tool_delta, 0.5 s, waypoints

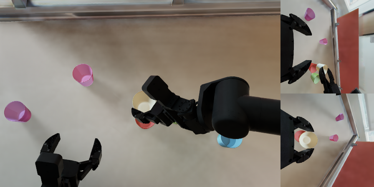R 7 792 218, -51 77 38, 59 0 81, 75. L -181 749 101, 11 57 82, 99 -1 -13, 105. Camera 971, 0 96 29, 100 0 0

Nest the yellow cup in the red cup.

R445478526506500493459
